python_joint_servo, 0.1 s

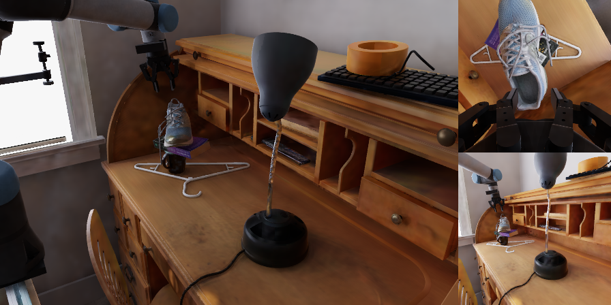R joints -154 -67 78 -106 -96 150, 555 388 294, 12 -7 -99, -82 56 -14, 44. Camera 68 -836 622, 48 78 -41, 85 -52 0
arm.servo_j([-2.688, -1.173, 1.364, -1.841, -1.684, 2.619])
arm.gripper.move(0.044)

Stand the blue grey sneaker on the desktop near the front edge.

arm.servo_j([-2.626, -1.118, 1.316, -1.843, -1.697, 2.634])
